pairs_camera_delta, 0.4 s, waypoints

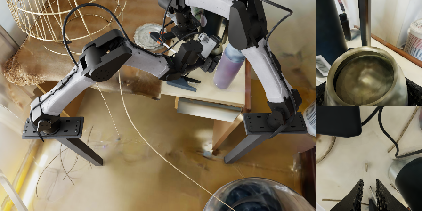R 129 -276 918, 25 34 90, 82 -57 -2, 21. L 221 -217 868, 74 -44 51, 65 68 -34, 78. Camera 748, -2 -44 -90

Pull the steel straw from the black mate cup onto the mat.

R: position x=+11 y=+17 z=+4 rotation rx=-3.6 ry=+2.4 rz=+0.0 grip=+1 | L: grip=-28
